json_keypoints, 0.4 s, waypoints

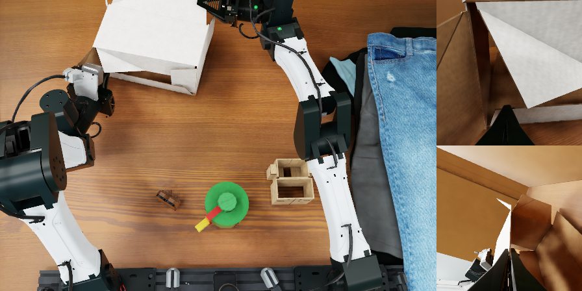R 620 49 162, 18 98 -2, 35 -9 -93, 3. L 484 281 65, 93 -30 -23, -31 -95 -1, 0. Camera 29 35 866, 32 -3 -95, -1 -100 2
{"right": {"points": [597.9, -69.3, 164.3, 615.6, 49.6, 172.0, 623.6, 47.7, 151.0]}, "left": {"points": [372.5, 317.5, 92.1, 480.5, 271.9, 64.8, 486.7, 290.9, 65.0]}}

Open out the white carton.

{"right": {"points": [598.1, -67.1, 162.5, 614.7, 52.0, 168.9, 621.8, 50.4, 150.2]}, "left": {"points": [366.0, 295.4, 136.9, 473.5, 245.9, 114.6, 480.3, 264.7, 114.8]}}
